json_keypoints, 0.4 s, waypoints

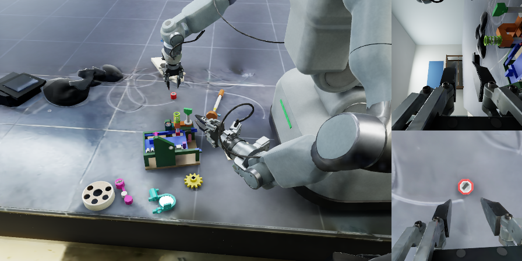R 453 -375 73, 4 -17 -98, -95 -32 2, 42. L 349 58 227, 62 -79 -1, 0 0 -100, 20. Camera 368 863 873, -1 -76 -65, -100 2 0
{"right": {"points": [448.1, -354.0, 190.9, 482.2, -364.8, 72.3, 423.7, -384.3, 73.2]}, "left": {"points": [274.9, 152.2, 227.9, 348.8, 57.8, 207.3, 349.0, 57.6, 247.4]}}

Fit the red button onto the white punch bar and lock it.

{"right": {"points": [446.3, -357.7, 174.7, 482.3, -373.3, 57.1, 423.3, -393.6, 58.3]}, "left": {"points": [275.1, 152.3, 228.0, 349.1, 57.9, 207.6, 349.2, 57.8, 247.3]}}
